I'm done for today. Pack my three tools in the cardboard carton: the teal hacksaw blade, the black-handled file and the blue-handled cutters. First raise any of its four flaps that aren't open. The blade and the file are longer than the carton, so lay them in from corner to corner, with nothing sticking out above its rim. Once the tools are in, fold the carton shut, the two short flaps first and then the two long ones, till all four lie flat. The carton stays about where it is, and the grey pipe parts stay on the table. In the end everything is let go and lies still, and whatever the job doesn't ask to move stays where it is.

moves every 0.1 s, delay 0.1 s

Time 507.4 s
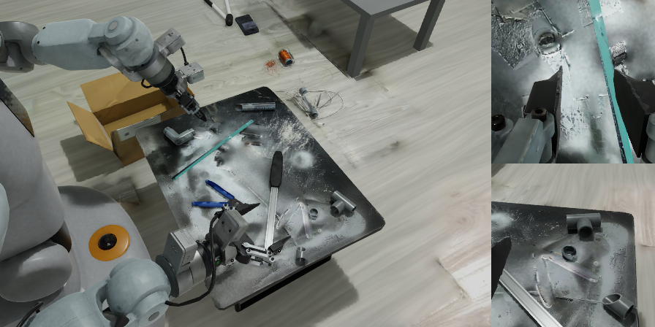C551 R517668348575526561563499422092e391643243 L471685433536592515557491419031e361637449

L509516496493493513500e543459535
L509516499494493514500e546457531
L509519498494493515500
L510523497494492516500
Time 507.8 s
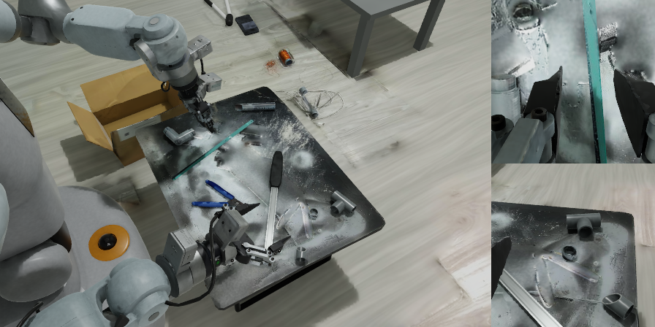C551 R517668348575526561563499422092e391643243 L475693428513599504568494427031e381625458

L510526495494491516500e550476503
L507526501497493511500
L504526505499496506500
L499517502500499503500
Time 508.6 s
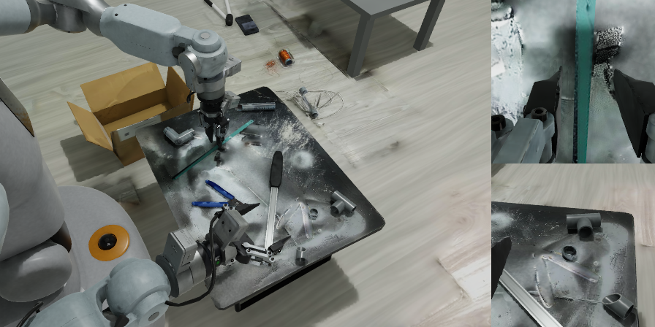C551 R517668348575526561563499422092e391643243 L477704427499600499573500432031e394619458

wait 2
L500503500
L499506500499499500500
L498508500e501489505
L498508501e503486506
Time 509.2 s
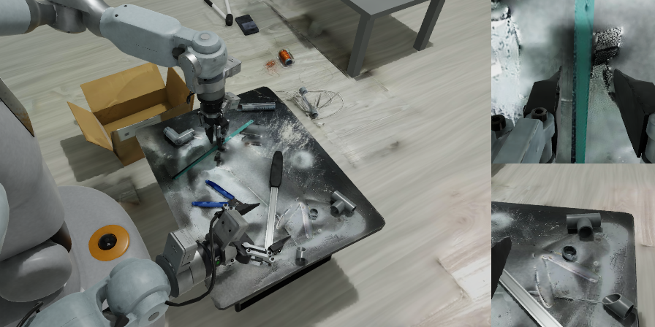C551 R517668348575526561563499422092e391643243 L477706426500600498574499432031e394618459

L500507503
L499506502
L499504501
L499503500e502495502
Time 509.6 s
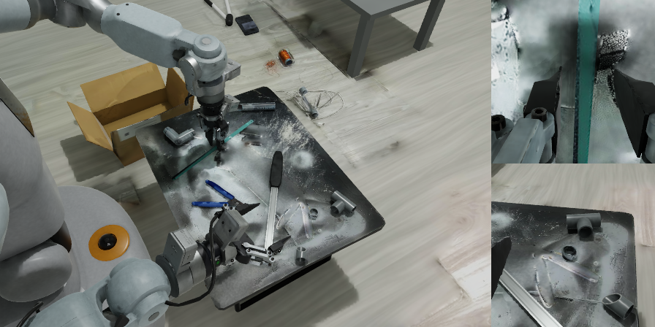C551 R517668348575526561563499422092e391643243 L477707427500600498574499432031e395615460

L499503500e502495502
L498503501
L498502501
L498502501
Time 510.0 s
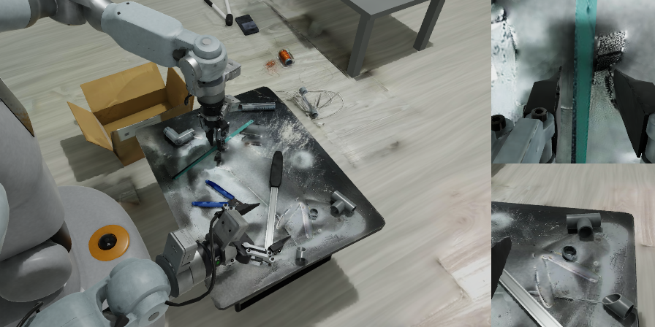C551 R517668348575526561563499422092e391643243 L478707427500600498574499432031e395614460

L498503501
L498503501
L498503501501500500469
L498504500500500500469
L498503499500500500479
L499502499500500500490e502496501
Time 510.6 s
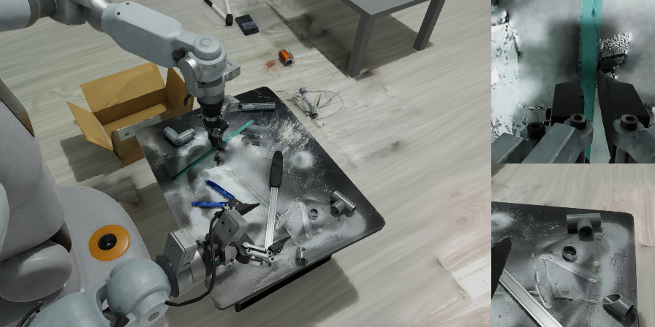C551 R517668348575526561563499422092e391643243 L477707427500600499574499432011e395614460

L499502499500500500490e502496501
L499502499500500501490
L498502499
L498502500
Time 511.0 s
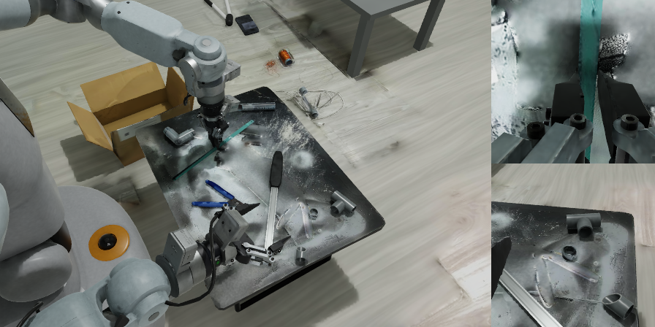C551 R517668348575526561563499422092e391643243 L478707427500600499574499433011e395613461

L498502500
L498502500
L497487501
L496472503
L487465518500498499490
L476467532500495498490
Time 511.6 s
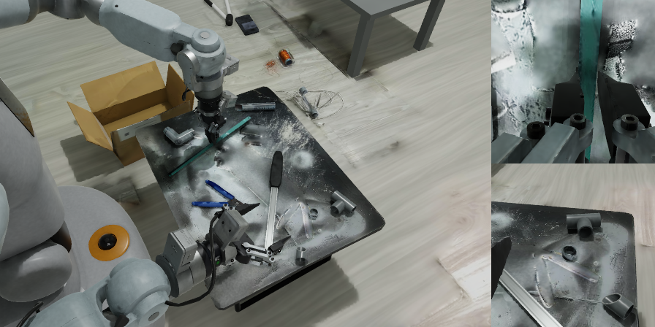C551 R517668348575526561563499422092e391643243 L474700429499600498575500433011e390609463

L463480545501494499490
L460488546500494499490e448478514
L458494548500493499490e447478510
L457497549501494499490
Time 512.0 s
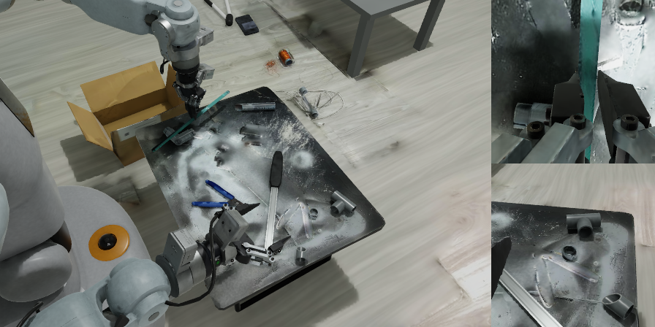C551 R517668348575526561563499422092e391643243 L457694449500600498581499442011e371601468

L456500548501494500490
L456502548500493500490
L457508549500493500490
L457513551501493500490
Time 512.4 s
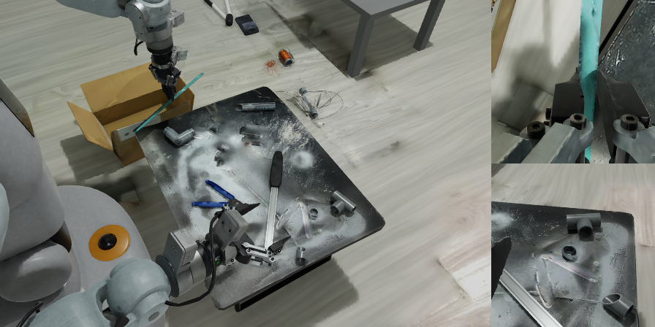C551 R517668348575526561563499422092e391643243 L436697470501600498587499450011e351594468

L458520548501493500490
L458526547500493500490
L458530546500493501490
L458531547501493501490
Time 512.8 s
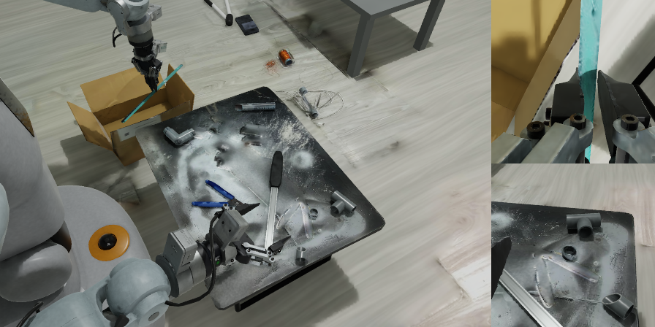C551 R517668348575526561563499422092e391643243 L421706486501600498590498457011e342591466

L464527540501494501490
L467523536500495501490
L476518528500496500490
L479515524501496501490
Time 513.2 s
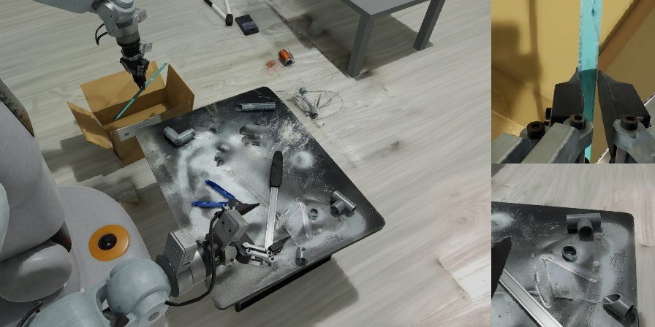C551 R517668348575526561563499422092e391643243 L407717501501600499594499465011e340591465

L490508512
L497502504
L502500500
L502499500
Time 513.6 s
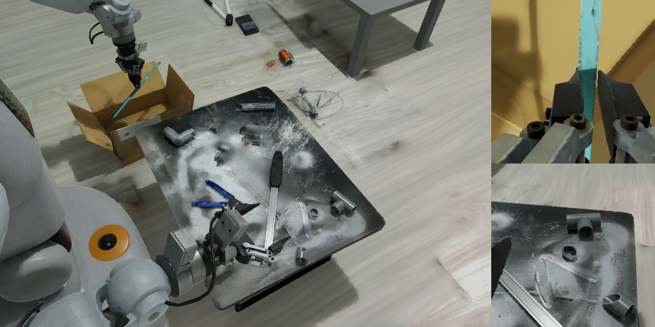C551 R517668348575526561563499422092e391643243 L405718503500600499594499466011e341593465

L502499500
L502499500
hold
L498515501500501500490
L495530502500502499490
L490546501500502500490
L490553503
L494556501
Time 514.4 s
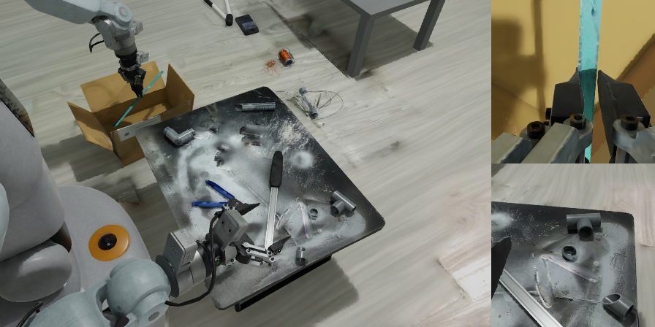C551 R517668348575526561563499422092e391643243 L405737503502600499593498462011e347601465

L494555503
L495554505
L495553506
L496546508501497502490
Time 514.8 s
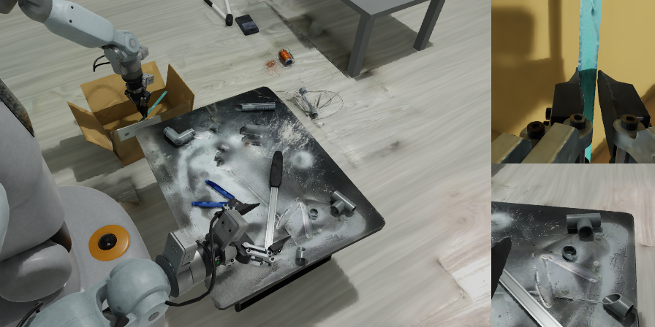C551 R517668348575526561563499422092e391643243 L405757502502600498593497462011e357612464

L496540509501497502490
L496528508
L493520507
L494509506
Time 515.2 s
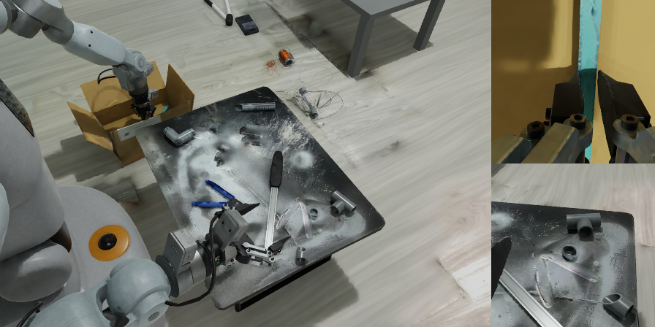C551 R517668348575526561563499422092e391643243 L405770504501600499593499464011e366623460

L496503503
L499500502
hold
hold
